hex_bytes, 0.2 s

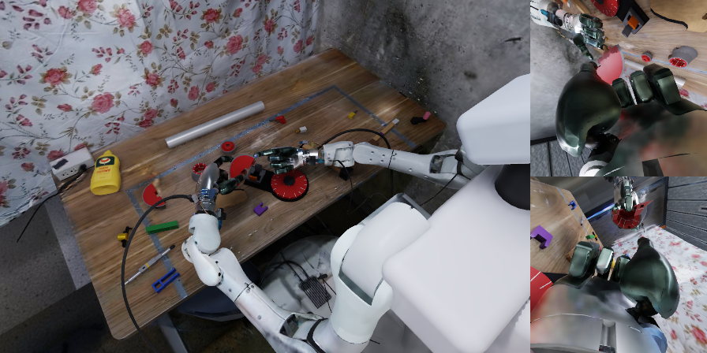R -15 823 687, -77 -58 -28, 64 -71 -29, 36, tips 41 -135 244, 42 -182 245, 37 -138 147, 59 -137 142, 72 -143 123. L -79 788 605, 70 42 57, -64 3 77, 34, tips -34 150 231, -33 197 230, -9 153 138, 12 156 132, 27 165 118. Camera 1002, 0 81 59, 100 0 0

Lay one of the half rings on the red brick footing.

8F17C18907A77EE8CF9E280080080080080080080080080080080080080080080074889485986B71F923FFF800800800800800800800800800800800800800800800
